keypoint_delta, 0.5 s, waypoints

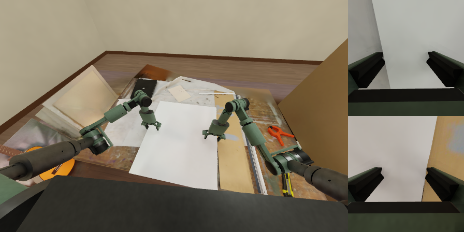R 244 760 427, -8 100 1, 97 8 -21, 75. L -188 760 524, 7 100 -3, 97 -7 -21, 75. Base. Head 5 50. Camera 778, -2 76 65, 100 3 0

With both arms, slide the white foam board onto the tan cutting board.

R582500509500501495501500501 L579500495501501503500501497 B500500501 E500500
